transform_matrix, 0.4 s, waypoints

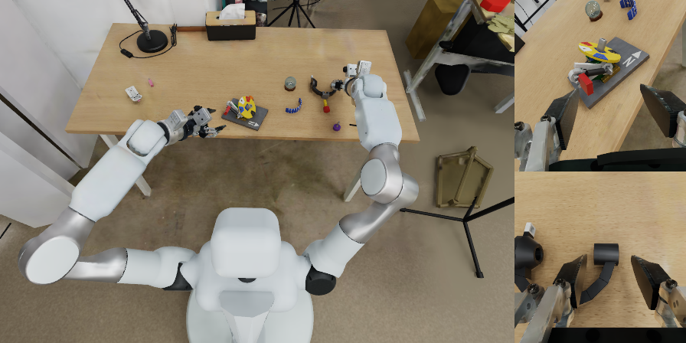R 740 -367 42, 75 4 -66, -1 -100 -8, 46. L 495 109 112, 65 -58 -50, -76 -54 -36, 61. Camera -131 -18 877, 48 -1 -88, 0 -100 1
right matrix: 0.657 -0.007 0.754 0.740 -0.062 -0.997 0.045 -0.367 0.751 -0.076 -0.656 0.042; gripper: 0.046
left matrix: 0.063 -0.760 0.646 0.495 -0.614 -0.540 -0.576 0.109 0.787 -0.361 -0.501 0.112; gripper: 0.061

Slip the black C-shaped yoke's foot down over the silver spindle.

right matrix: 0.656 -0.009 0.755 0.762 -0.071 -0.996 0.050 -0.364 0.751 -0.087 -0.654 0.022; gripper: 0.045
left matrix: 0.063 -0.760 0.646 0.495 -0.614 -0.540 -0.575 0.109 0.786 -0.361 -0.501 0.112; gripper: 0.060
